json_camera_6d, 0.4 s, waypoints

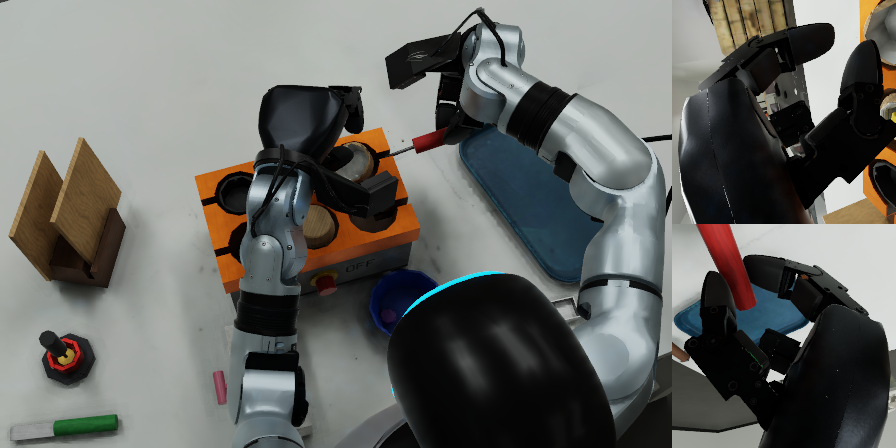R 132 -103 962, -6 87 48, -11 -49 87, 16, tips 13 75 130, 13 95 129, -36 41 63. L 12 -95 922, 33 5 94, -33 94 6, 17, tips 5 -76 128, 5 -96 128, -41 -45 60. Camera 950, 0 -43 -90
{"right": {"position": [0.132, -0.103, 0.962], "rotation": [-0.992, 0.003, -0.124, -0.110, -0.488, 0.866], "gripper": 0.016, "thumb": [0.013, 0.075, 0.130], "index": [0.013, 0.095, 0.129], "middle": [-0.036, 0.041, 0.063]}, "left": {"position": [0.012, -0.095, 0.922], "rotation": [0.887, 0.329, -0.325, -0.328, 0.943, 0.060], "gripper": 0.017, "thumb": [0.005, -0.076, 0.128], "index": [0.005, -0.096, 0.128], "middle": [-0.041, -0.045, 0.060]}}

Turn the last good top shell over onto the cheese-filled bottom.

{"right": {"position": [0.129, -0.102, 0.960], "rotation": [-0.982, -0.017, -0.187, -0.157, -0.472, 0.868], "gripper": 0.000, "thumb": [0.013, 0.075, 0.130], "index": [0.013, 0.095, 0.130], "middle": [-0.036, 0.041, 0.063]}, "left": {"position": [0.012, -0.095, 0.922], "rotation": [0.886, 0.329, -0.326, -0.328, 0.943, 0.060], "gripper": 0.023, "thumb": [0.005, -0.077, 0.128], "index": [0.005, -0.095, 0.128], "middle": [-0.041, -0.045, 0.060]}}
